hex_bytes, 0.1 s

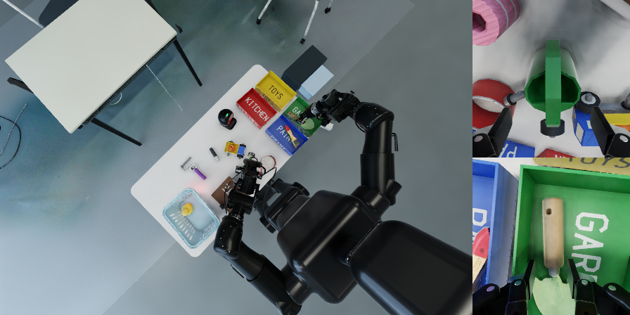R 399 997 345, -18 98 4, 59 8 80, 39. L 70 942 22, 7 97 25, -97 0 26, 83. Camera 1047, 0 100 10, 100 0 0

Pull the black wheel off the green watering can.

80F7F67618008008008CA8008008008008008000AF
